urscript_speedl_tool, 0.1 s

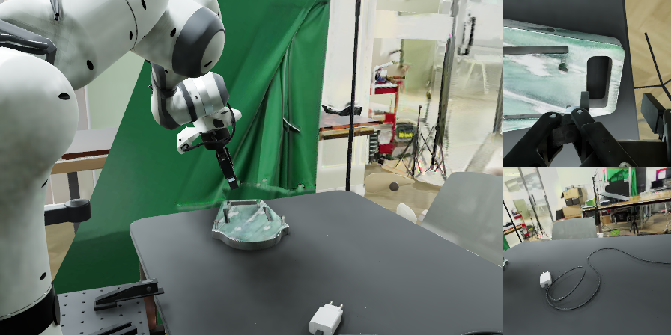R -51 375 1174, 31 94 10, -13 -6 99, 56. Camera 457, 0 27 96, 100 0 0

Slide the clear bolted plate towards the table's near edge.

speedl(in_tool([-0.005, 0.008, 0.087, 0.00, -0.03, 0.00]), a=5)
rq_move(151)
